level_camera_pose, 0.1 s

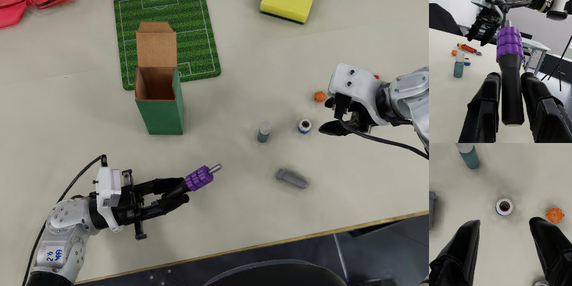R 194 599 271, -55 82 17, 32 2 95, 45. L -56 572 137, 96 -13 26, 22 -24 -95, 16. Camera 672, 0 94 35, 100 0 0
R548650318445582517532502595045 L486643284596487526522476405016

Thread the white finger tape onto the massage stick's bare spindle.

R548649318445582518533501595046 L486643284596487526522476406000
